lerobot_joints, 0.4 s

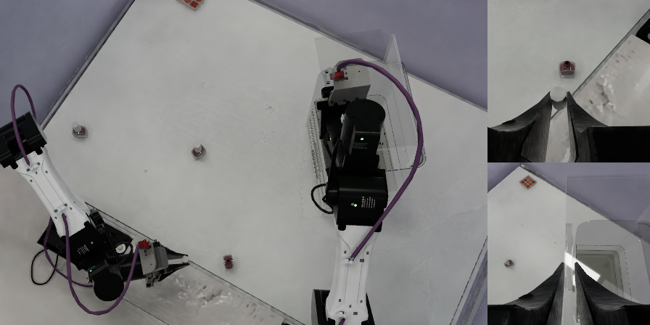R joints 27 101 143 -63 -10 -5, 371 -91 469, 75 56 -36, 61 -80 2, 10. L joints -118 50 17 2 -66 -28, 36 51 126, 65 -73 -22, -75 -67 -2, 15. Camera -108 -178 1449, 29 16 -94, 48 -88 0
{"right_j1.pos": 26.9, "right_j2.pos": 101.2, "right_j3.pos": 143.2, "right_j4.pos": -63.2, "right_j5.pos": -10.3, "right_j6.pos": -5.0, "right_grip.pos": 11, "left_j1.pos": -118.2, "left_j2.pos": 50.2, "left_j3.pos": 16.9, "left_j4.pos": 2.4, "left_j5.pos": -66.5, "left_j6.pos": -28.1, "left_grip.pos": 18}

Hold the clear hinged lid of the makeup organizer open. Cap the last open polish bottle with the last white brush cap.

{"right_j1.pos": 26.9, "right_j2.pos": 101.2, "right_j3.pos": 143.2, "right_j4.pos": -63.2, "right_j5.pos": -10.3, "right_j6.pos": -5.0, "right_grip.pos": 5, "left_j1.pos": -104.2, "left_j2.pos": 63.6, "left_j3.pos": 16.6, "left_j4.pos": 27.8, "left_j5.pos": -54.0, "left_j6.pos": -15.1, "left_grip.pos": 0}
